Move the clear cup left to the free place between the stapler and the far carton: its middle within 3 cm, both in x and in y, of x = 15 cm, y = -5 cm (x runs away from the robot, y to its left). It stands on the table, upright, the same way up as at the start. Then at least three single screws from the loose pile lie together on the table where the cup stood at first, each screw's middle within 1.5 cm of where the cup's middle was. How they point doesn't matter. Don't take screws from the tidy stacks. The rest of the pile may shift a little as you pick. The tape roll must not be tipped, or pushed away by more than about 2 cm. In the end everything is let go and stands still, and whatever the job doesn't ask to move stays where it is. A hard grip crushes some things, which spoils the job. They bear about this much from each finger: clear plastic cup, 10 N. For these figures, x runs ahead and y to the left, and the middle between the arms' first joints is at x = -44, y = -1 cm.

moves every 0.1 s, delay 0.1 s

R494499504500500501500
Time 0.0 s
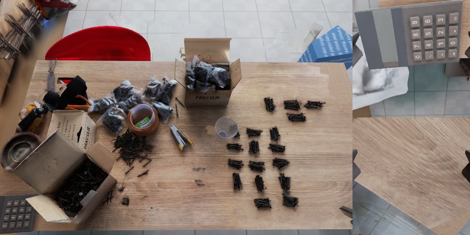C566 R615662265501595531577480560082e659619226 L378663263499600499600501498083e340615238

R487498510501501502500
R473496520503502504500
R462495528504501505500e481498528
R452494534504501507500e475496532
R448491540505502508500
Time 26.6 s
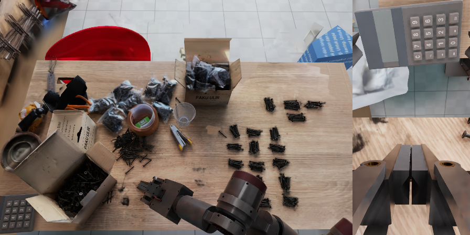C566 R475685275447579530549500587001e576644229 L378663263499600499600501498083e340615238

R502488501
R500496501
hold
hold
R506495504
R513492509
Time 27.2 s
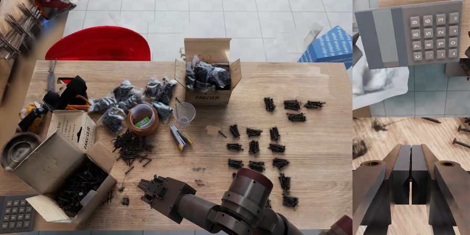C566 R476681275447579530549500587001e577643231 L378663263499600499600501498083e340615238

R526490518
R536488524
R545492531500504500500
R550496534500506500500
R553499534500506499500
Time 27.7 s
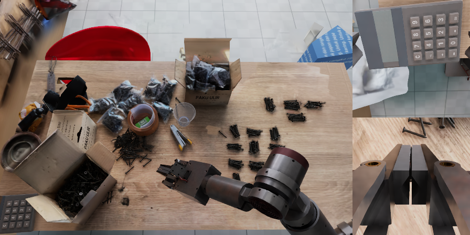C566 R492676287447579532551500586001e587642236 L378663263499600499600501498083e340615238

R553500534499506500500
R553499535499505500500
R554500535500505499500
R553499534500505500500
R553499534500505500500
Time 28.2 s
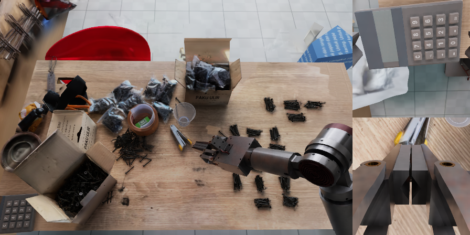C566 R519675304450579536558500581002e603641239 L378663263499600499600501498083e340615238

R549500531500506500500
R545501529500506500500
R531512520500504500500
R519521514
R507523505
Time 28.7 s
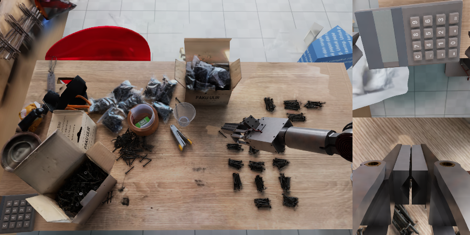C566 R540677318453579540565500576002e615640239 L378663263499600499600501498083e340615238

R500520501
R498517499
R498513499
R499508499500500500514
R499503499500500500511
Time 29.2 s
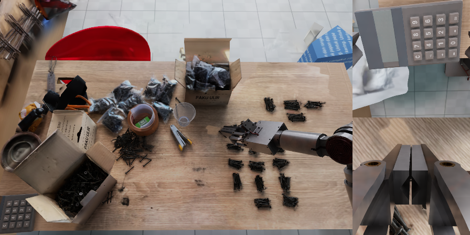C566 R540685319453579540565501576003e616642236 L378663263499600499600501498083e340615238

R500501500500499500507
hold
hold
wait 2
R498490499
R497480498
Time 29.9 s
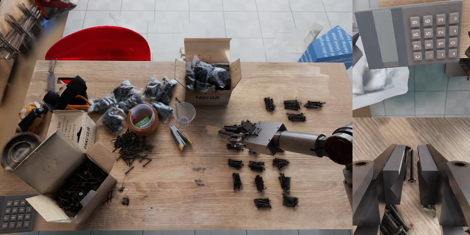C566 R540686319453579539564501576011e615642236 L378663263499600499600501498083e340615238

R482472495500500500512
R468467490500500500512
R451475484501498500519
R442487479501497499514
R438493476500496500517
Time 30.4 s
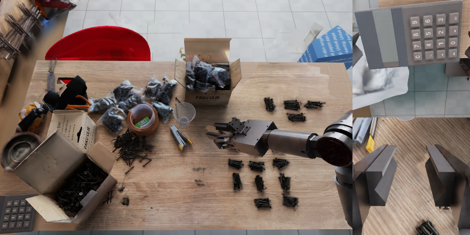C566 R526674314453579539565501576029e605639242 L378663263499600499600501498083e340615238

R438494477501496500510
R437495476501497500514
R436495475500497500510
R443501478500497500514
R447505481501496500509
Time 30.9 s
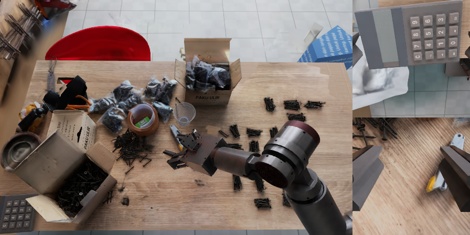C566 R494672302452579537561501579051e585637241 L378663263499600499600501498083e340615238

R465511488500498500505e473500487
R480513494e484504487
R491510495
R498503498
hold
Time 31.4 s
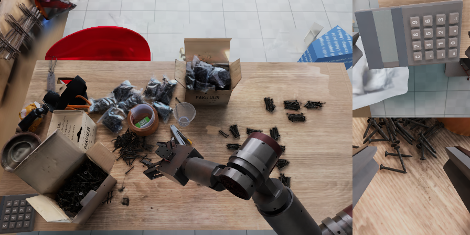C566 R481677297451579536560501580057e575636237 L378663263499600499600501498083e340615238

hold
hold
R498506500500500500460
R495511499501501500460
R495513498500502500467
R495515498500502500486
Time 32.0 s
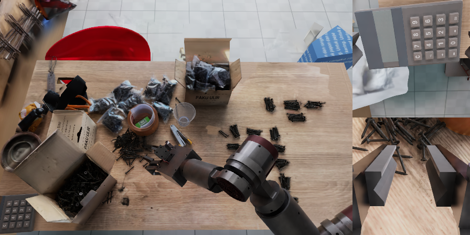C566 R480679298451579537560500580021e574637236 L378663263499600499600501498083e340615238

R494516499
R493517499
R495515499
R496513499
R498508499500500500487
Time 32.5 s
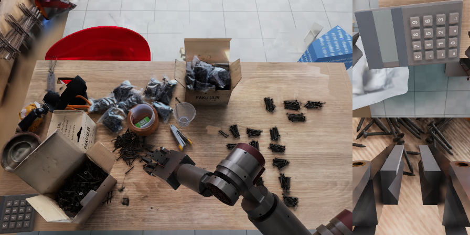C566 R477687297451579538562500579013e573639234 L378663263499600499600501498083e340615238

R500502499500500500487
hold
hold
hold
hold
R501491500
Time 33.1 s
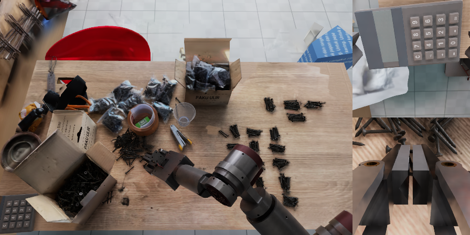C566 R477688297451579538562500579003e573639233 L378663263499600499600501498083e340615238

R502482500
R504480501
R505480501
R503489501
R500496501
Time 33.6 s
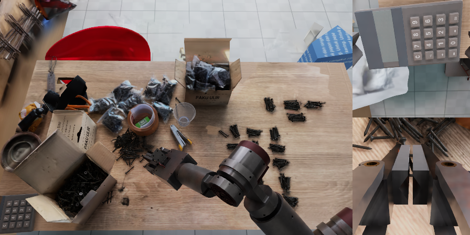C566 R479681297452579538561500579003e573638235 L378663263499600499600501498083e340615238

hold
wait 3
R508496502
R516493505
R531491510
R543490514
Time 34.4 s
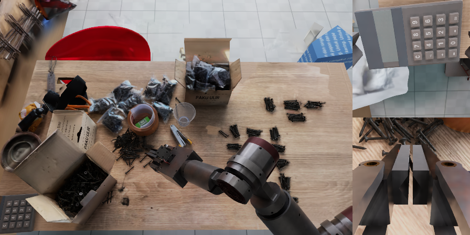C566 R483678298452579538561500579003e576638236 L378663263499600499600501498083e340615238

R549494517500508500499
R550498516500515500499
R555500516500514499499
R558500518500513499499
R560500519500513500499
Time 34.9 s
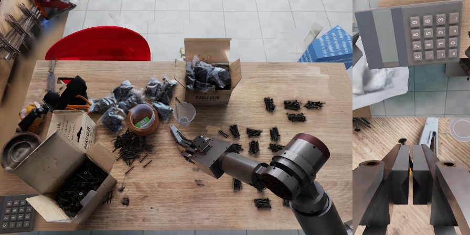C566 R508675306459579545574500567003e589642237 L378663263499600499600501498083e340615238

R560500518500513500499
R555501516499514500499
R549501514499514499499
R534512510500508499499
R522522508
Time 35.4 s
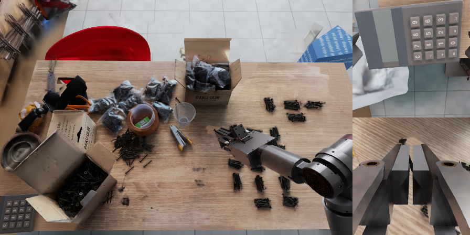C566 R536676315470579553588501548003e601644235 L378663263499600499600501498083e340615238

R511524503
R502521500
R498517499
R498514499
R499508499500500500514
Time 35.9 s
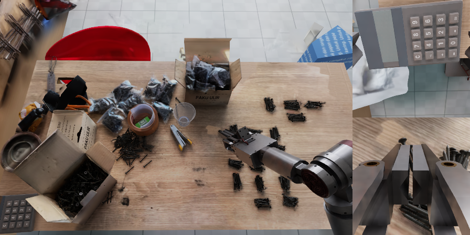C566 R540685316471579554589501546003e605648231 L378663263499600499600501498083e340615238

R500503499500500500510
R500501500500500500506
hold
hold
hold
